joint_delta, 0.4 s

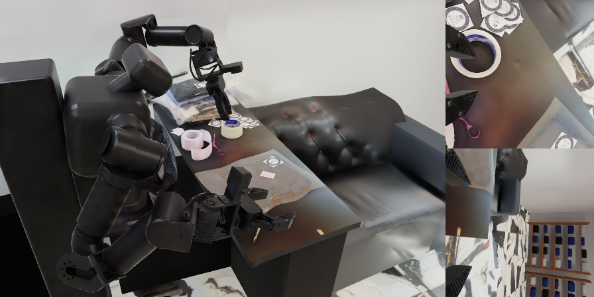R joints 27 -9 -51 -160 -32 56 35, 371 -331 165, 93 25 -26, 26 -97 1, 103. L joints 55 105 70 -113 122 73 24, 419 295 106, 30 -18 -94, -50 -86 0, 47. Camera -24 -1018 844, 26 80 -54, 95 -30 0

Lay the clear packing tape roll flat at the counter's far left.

L478528453507508473504499
